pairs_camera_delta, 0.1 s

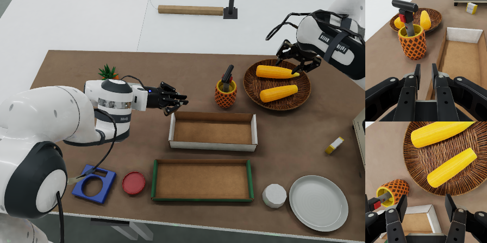R 367 -194 967, -24 33 91, 88 48 6, 62. L 4 -79 998, 88 3 47, 21 87 -45, 20. Camera 949, -6 -52 -85

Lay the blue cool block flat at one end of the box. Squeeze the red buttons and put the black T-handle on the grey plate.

R: position x=-31 y=-12 z=-8 rotation rx=+0.1 ry=+4.9 rz=-1.9 grip=+1 | L: position x=-36 y=+27 z=-14 rotation rx=-0.3 ry=-4.5 rz=+4.8 grip=-1
